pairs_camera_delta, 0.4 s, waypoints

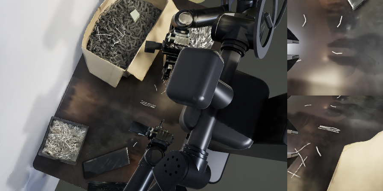R 102 -98 1271, -18 63 75, 8 -75 65, 32. L 64 194 1257, -1 17 99, 36 -92 16, 21. Camera 1356, 0 -17 -99

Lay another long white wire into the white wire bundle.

R: position x=+2 y=+39 z=+32 rotation rx=+11.8 ry=+3.6 rz=-22.6 grip=-1 | L: position x=+0 y=+0 z=+0 rotation rx=+0.0 ry=+0.1 rz=+0.1 grip=+1
